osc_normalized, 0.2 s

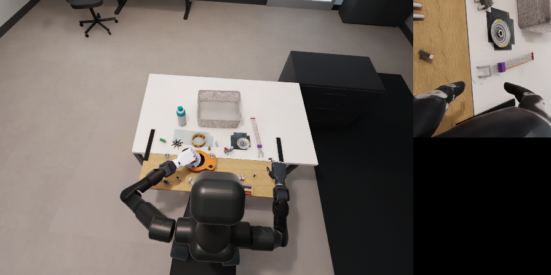R 428 -323 176, 62 32 -72, 77 -6 63, 46, tips -17 88 169, -16 155 178, -33 104 137, -39 104 115, -53 104 115. L 450 156 138, 37 -5 -93, 32 -93 18, 21, tips 42 109 147, 41 159 145, 50 116 106, 63 116 91, 86 113 82. Camera -88 29 1286, 52 3 -86, 8 -100 2

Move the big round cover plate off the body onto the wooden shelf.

[0.000, 0.000, 0.000, 0.000, 0.000, 0.000, -0.53, 0.000, 0.000, 0.000, 0.000, 0.000, 0.000, 0.000, 0.000, 0.000, 0.000, 0.000, 0.000, 0.000, 0.000, 0.000, -0.028, 0.116, 0.003, 0.039, -0.017, -0.092, 0.88, 0.000, 0.000, 0.000, 0.000, 0.000, 0.000, 0.000, 0.000, 0.000, 0.000, 0.000, 0.000, 0.000, 0.000, 0.000]
